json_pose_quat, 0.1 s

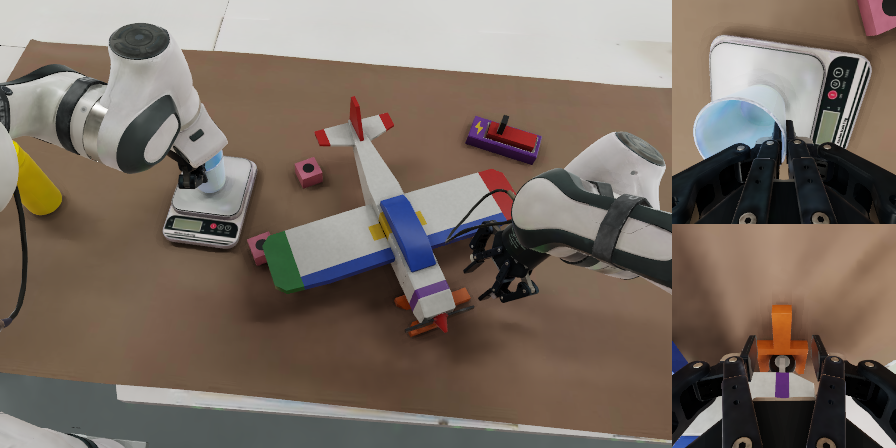R 351 -221 68, -16 35 -92, -90 -43 0, 51. L 494 289 111, 11 3 -99, -99 -8 -12, 6. Camera -4 8 856, 49 3 -87, 9 -100 2
{"right": {"position": [0.351, -0.221, 0.068], "rotation": [0.105, -0.831, 0.521, 0.165], "gripper": 0.051}, "left": {"position": [0.494, 0.289, 0.111], "rotation": [0.051, -0.734, 0.676, -0.031], "gripper": 0.006}}

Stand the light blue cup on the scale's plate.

{"right": {"position": [0.350, -0.221, 0.067], "gripper": 0.050}, "left": {"position": [0.498, 0.290, 0.099], "rotation": [0.045, -0.734, 0.677, -0.038], "gripper": 0.000}}
